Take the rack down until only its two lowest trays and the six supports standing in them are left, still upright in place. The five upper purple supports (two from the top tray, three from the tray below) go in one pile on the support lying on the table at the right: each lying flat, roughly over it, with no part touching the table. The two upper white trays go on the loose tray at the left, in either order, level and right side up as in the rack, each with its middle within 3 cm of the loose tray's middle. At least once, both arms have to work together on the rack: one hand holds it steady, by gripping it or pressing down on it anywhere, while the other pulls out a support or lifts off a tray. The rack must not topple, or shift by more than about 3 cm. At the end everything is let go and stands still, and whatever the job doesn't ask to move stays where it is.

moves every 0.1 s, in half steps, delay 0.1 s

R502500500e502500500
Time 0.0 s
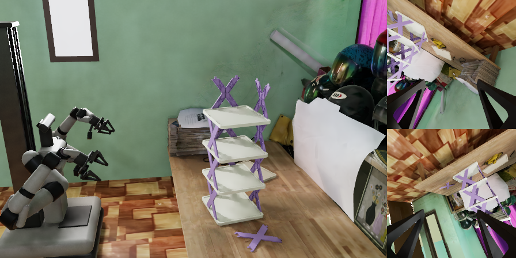C520 R400688627579561510518462591090e312716579 L383686754579561508458546578089e286716775

R504496503502498498500e506500499 L499496504
R510490503504498499500e510500497 L499496504
R516484504506498497500e519498494
R522478505509496495500e525498495
R525470509511496493500e531496494
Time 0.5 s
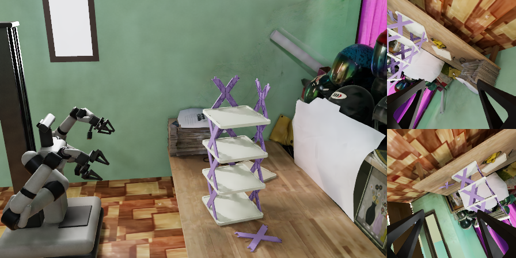C520 R402686628579560513516460590090e315715579 L383686754579561508458546578089e286716775

R529466512513496494500e537492493
R532460516513494494500e542488491
R534456519513492492500e545484492
R534448521513492492500e549482493
R536442521515492492500e551478493
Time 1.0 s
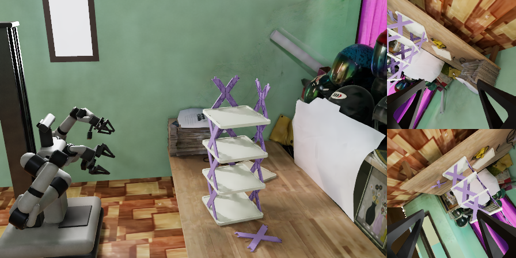C520 R409679631580555523510450586090e324713577 L383686754579561508458546578089e286716775

R537436525515490490500e553472493
R534432531515490490500e553468493
R534428535513490492500e555460495
R531424539512490489500e555454497
R527420542512490489500e551450499
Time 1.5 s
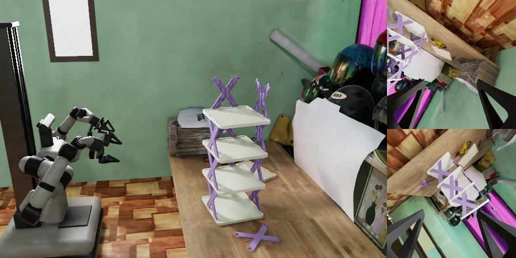C520 R419665639580548536500439579090e338706576 L383686754579561508458546578089e286716775

R522420545511490491500e548444500
R520418547509490491500e544438502
R515416551508490489500e538432503
R511418552508492489500e531428506
R507420553505494491500e527426508
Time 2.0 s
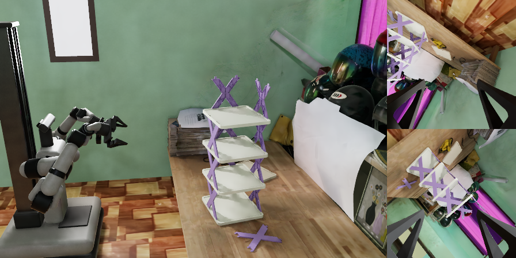C520 R424648651579540547490433574090e349692576 L383686754579561508458546578089e286716775

R503422555503494492500e521424511
R495422554503494490500e513422512
R489424553504496488500e502422512
R489432551502498488500e496424514
R488438547499500490500e490426515
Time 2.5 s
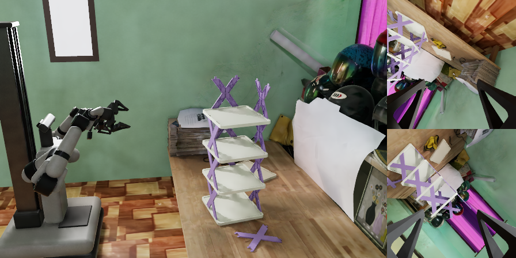C520 R425633665578535552483432571090e352673579 L383686754579561508458546578089e286716775

R482438544500502488500e482426516
R479440539500502488500e474430515
R477450537498502488500e470436516
R478454529500504488500e466442516
R476456525500506486500e460446515
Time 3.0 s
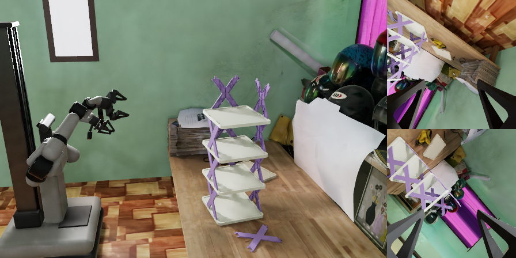C520 R422623676580531551480435573090e348657582 L383686754579561508458546578089e286716775

R477460519500506486500e456452514
R478464515498506486500e456458514
R478466511500508486500e454462514
R479470507500508486500e454468512
R477470503500508486500e452474512
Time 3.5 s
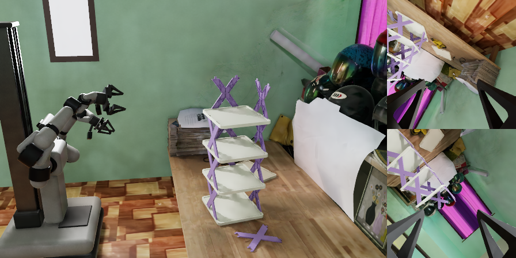C520 R417618681585525546478438575090e338646586 L383686754579561508458546578089e286716775

R480472499500508486500e454478510
R480476495500506486500e457484508
R483478494502506488500e459488507
R485482492501506490500e463490507
R487484492501506490500e467494506
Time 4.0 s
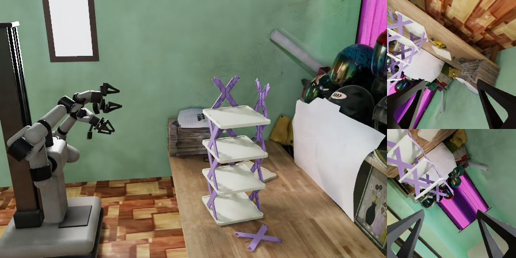C520 R413615681590518540477440577090e328642588 L383686754579561508458546578089e286716775

R487482490502506488500e469496504
R491486491501504490500e475498503
R493488493501504492500e479498503
R495492495e486498502
R496492497e492500501
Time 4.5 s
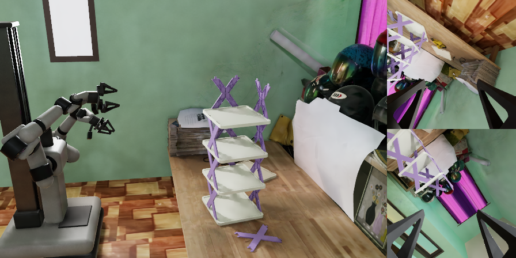C520 R411613679592513537477442578090e322641589 L383686754579561508458546578089e286716775

R498492498e496500499
R503496496
R503496496
R503496496
R503498496
hold
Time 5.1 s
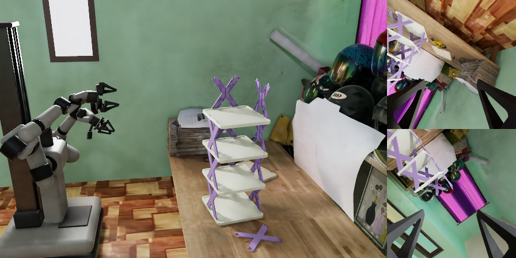C520 R410612679592512537476442578090e321641589 L383686754579561508458546578089e286716775

hold
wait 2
R500484500e500486500 L500486500e500486500
R500470500e500472500 L500472500e500472500
R498458500e500462500 L500460500e502462500
R498460502e500458498 L500460498e500460500
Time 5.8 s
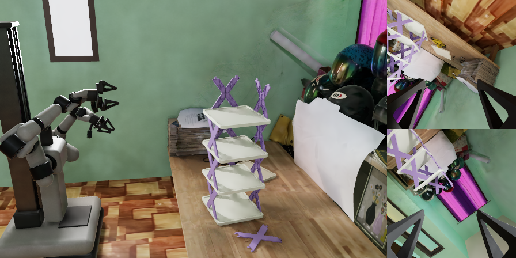C520 R411609677593510536477441577090e321638589 L383683754579560508457545578089e285713774

R497466508e502454498 L500456498e500456498
R500460502e502454500 L500456498e500456500
R500458502e502456500 L500456500e500458500
R500468502e502468500 L500468500e500468500
R500482502e502482500 L500482498e500482500
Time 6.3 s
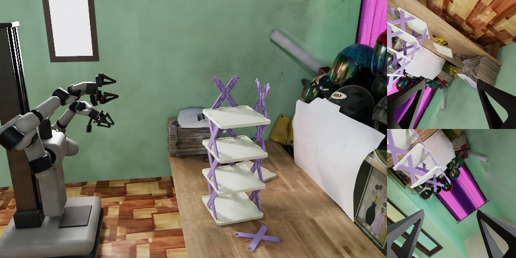C520 R411601678593511536477441578090e320630589 L383675754579560508458545578089e286705775

R500496502e502492500 L500494498e500494500
R499502504e502496498 Le498498498
R497502504e502496498 Le498498498
R497502504e502496500 Le498498498
R497500506
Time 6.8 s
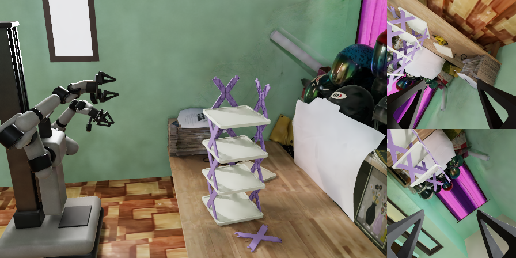C520 R411599678593511536477441577090e320629589 L383674754579561508457545578089e285704775

R499500504 L498496500
R499502504
R497500504
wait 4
B505498500
B510496500
B514495500
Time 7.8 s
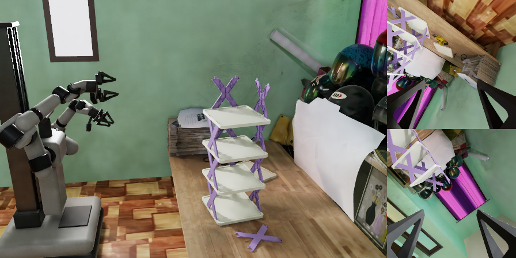C520 R411599678593511536476441578090e321629589 L383674754579560508457545578089e286704774

B517494500
B518493500
B518493500
B518493500
B518493500
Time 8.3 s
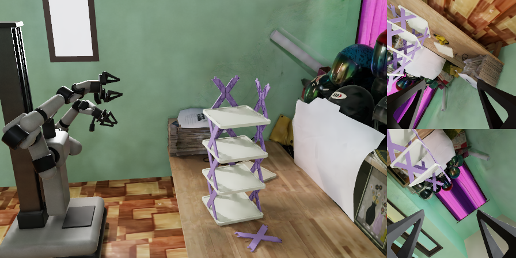C520 R416599677593511536476442578090e326629588 L388674753579560508457545578089e291704773

B518493500
B519493500
B519493500
B519493500
B518493499
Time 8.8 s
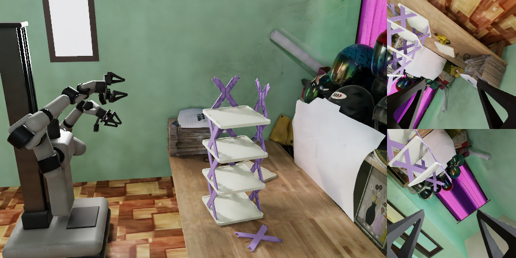C520 R422599676593511536476442578090e332629587 L395674752579560508457545578089e297704772

B518493500
B518493500
B518493500
B519493500
B519493500
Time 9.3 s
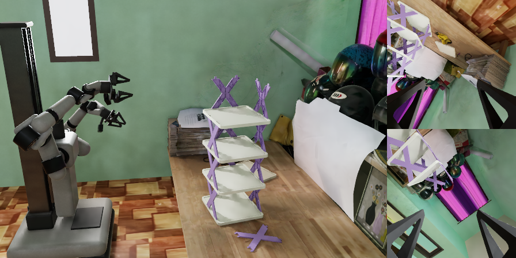C520 R429599674593511536476442578090e339629586 L401674750579560508457545578089e303704771

B519493500
B518493500
B518493500
B518493500
B518493500
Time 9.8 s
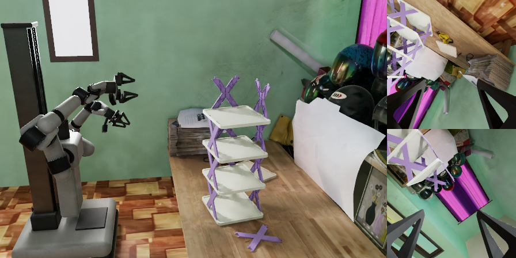C520 R435599673593511536476442578090e345629584 L407674749579560508457545578089e310704770

B518493500
B518493500
B518493500
B518493500
B519493500
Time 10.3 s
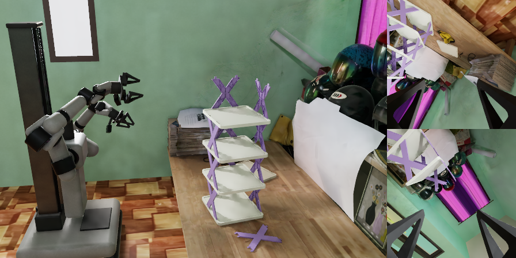C520 R441599672593511536476442578090e351629583 L413674748579560508457545578089e316704768

B519493500
B519493500
B518493500
B518493500
B518493500
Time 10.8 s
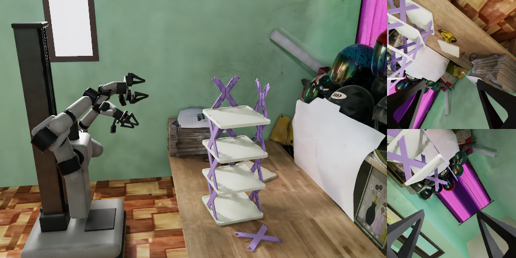C520 R447599671593511536476442578090e357629582 L419674747579560508457545578089e322704767

B518493500
B518493500
B518493500
B519493500
B519493500
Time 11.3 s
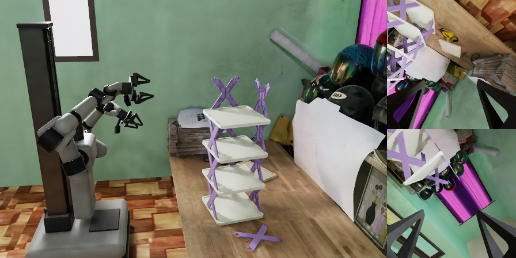C520 R453599669593511536476442578090e363629581 L426674745579560508457545578089e328704766

B519493500
B518493500
B518493500
B518493500
B518493500
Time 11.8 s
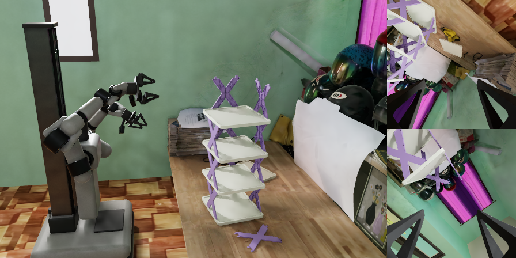C520 R460599668593511536476442578090e370629579 L432674744579560508457545578089e335704765

B518493500
B518493500
B518493500
B519493500
B519493500
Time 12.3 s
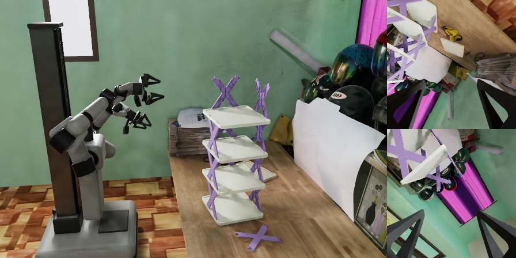C520 R466599667593511536476442578090e376629578 L438674743579560508457545578089e341704763

B519493500
B518493500
B518493500
B518493500
B518493500
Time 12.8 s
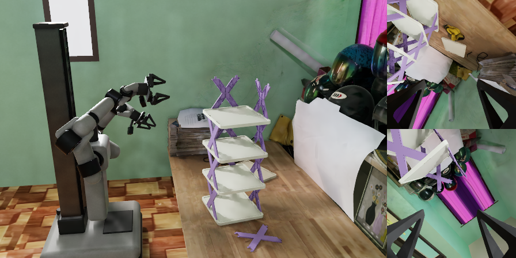C520 R472599666593511536476442578090e382629577 L444674742579560508457545578089e347704762

B518493500
B518493500
B518493500
B519493500
B519493500
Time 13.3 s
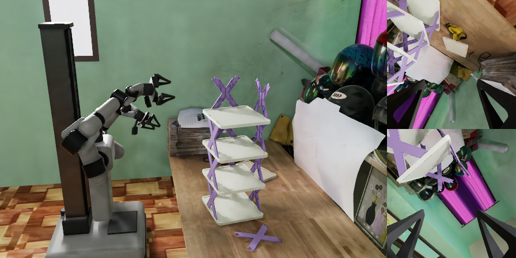C520 R478599664593511536476442578090e388629575 L450674740579560508457545578089e353704761

B519493500
B518493500
B518493500
B518493500
B518493500
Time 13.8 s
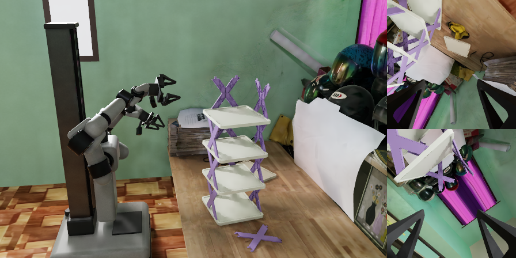C520 R484599663593511536476442578090e395629574 L457674739579560508457545578089e359704759

B518493500
B518493500
B519493500
B519493500
B519493500
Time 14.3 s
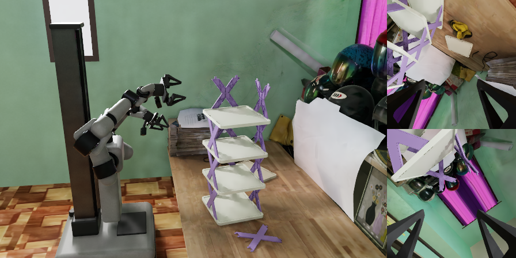C520 R491599662593511536476442578090e401629573 L463674738579560508457545578089e365704758

B519493500
B518493500
B518493500
B518493500
B518493500
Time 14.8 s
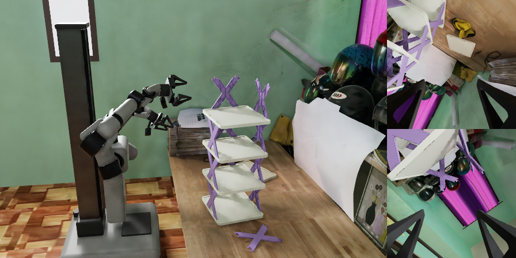C520 R497599660593511536476442578090e407629572 L469674736579560508457545578089e372704757

B518493500
B518493500
B518493500
B518493500
B519493500
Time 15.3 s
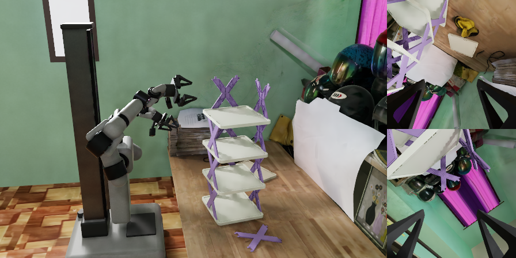C520 R503599659593511536476442578090e413629570 L475674735579560508457545578089e378704756

B519493500
B519493500
B518493500
B518493500
B518493500
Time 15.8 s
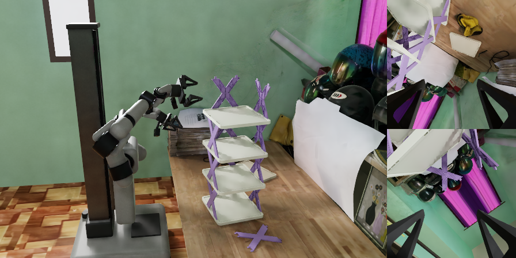C520 R509599658593511536476442578090e419629569 L482674734579560508457545578089e384704754

B518493500
B518493500
B518493500
B518493500
B519493500
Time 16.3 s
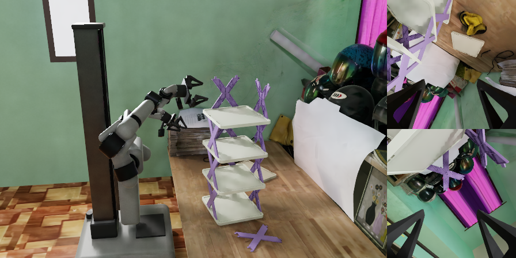C520 R516599657593511536476442578090e426629568 L488674733579560508457545578089e390704753

B519493500
B519493500
B518493500
B518493500
B518493500
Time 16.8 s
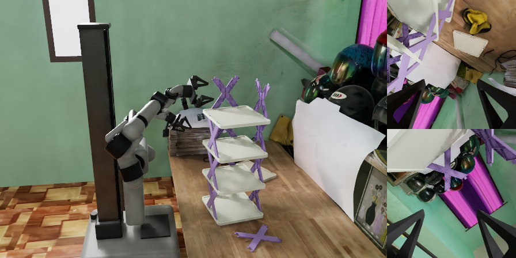C520 R522599655593511536476442578090e432629567 L494674731579560508457545578089e397704752

B518493500
B518493500
B518493500
B518493500
B514495500
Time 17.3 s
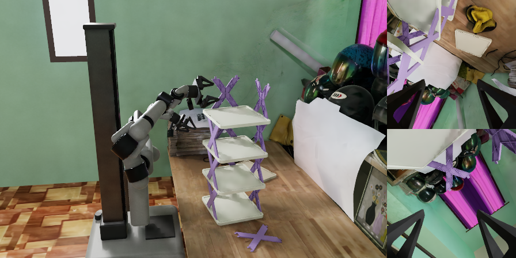C520 R528599654593511536476442578090e438629565 L500674730579560508457545578089e403704751

B509497500
B505498500
hold
hold
hold
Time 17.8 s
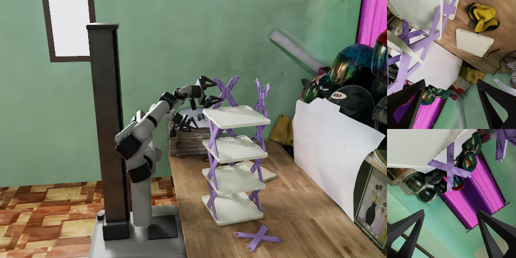C520 R531599654593511536476442578090e441629565 L503674730579560508457545578089e406703750

hold
L514482502490510501460
L526468502479518503460
L540448499467528506464
L547432492463536503485e571450542
R527500510500500500478 L553424495459540505500e577440541
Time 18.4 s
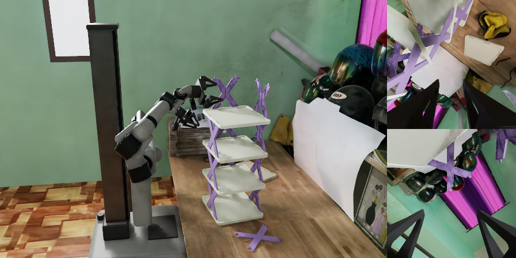C520 R531599654593511536476442578090e442629565 L509667731577563486466559573039e413698755

R552502519500500500478 L551416495459542503500
R575508526502500502490e564486523 L551414495459540503500
R579508527e565488527 L555422493457540504500
R576508532 L553420493457540504500
R570498536 L551420495459540505500
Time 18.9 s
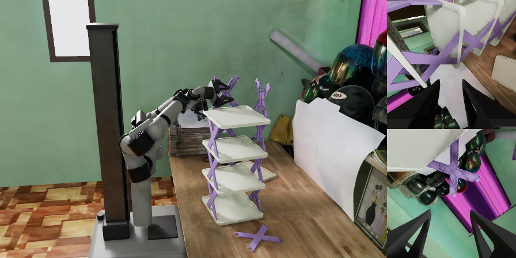C520 R546602658593513535478441578066e454627569 L522649731560549437485584552038e432681762

R576502532 L553420493459540505500
R583508529 L554422491461538505500
R578508535 L553450465471532504500
R576508536 L553476438480526501500
R564508533 L538508430492516503500
